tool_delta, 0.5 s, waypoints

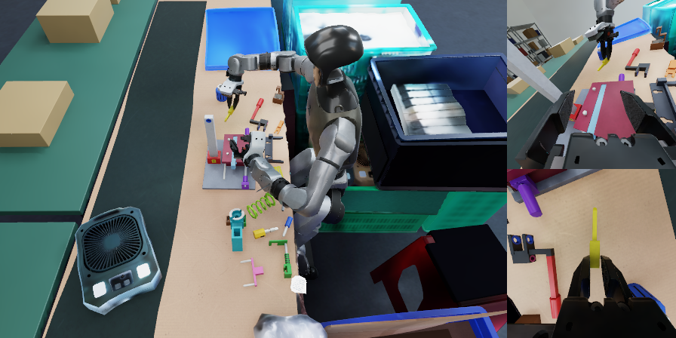R -81 897 1010, -14 92 -36, -93 0 37, 13. L -37 839 774, -39 21 90, 88 38 29, 68. Camera 948, 0 79 61, 100 0 0

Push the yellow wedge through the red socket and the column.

R598506551513498468487 L501502500499500500501
